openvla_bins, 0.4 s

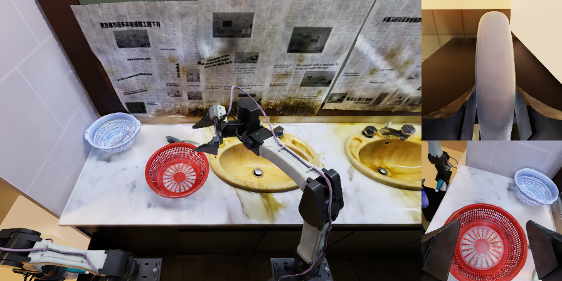R -51 -11 740, -99 11 -3, -11 -89 44, 87. L -673 605 954, -37 59 72, -1 -77 63, 45. Camera 888, 1 -65 -76

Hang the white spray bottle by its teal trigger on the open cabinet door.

128 128 128 128 128 128 255 127 134 135 128 131 127 2
